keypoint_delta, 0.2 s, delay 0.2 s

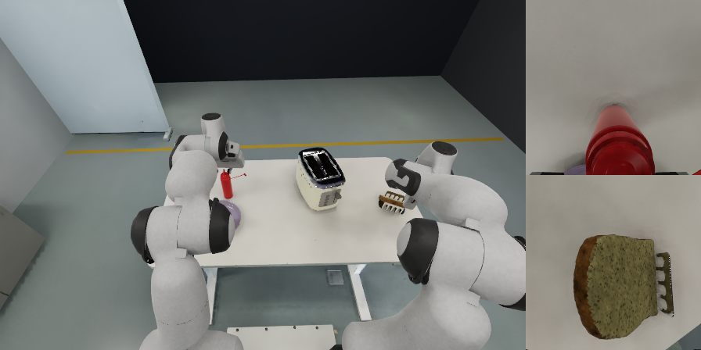R 571 788 616, 9 98 15, 50 -17 85, 78. L -193 785 750, 1 100 -1, 100 -1 -6, 44. Camera 961, -1 74 68, 100 2 0

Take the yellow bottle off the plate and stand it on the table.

R500500500502499504497500496 L498476487496500501505500500
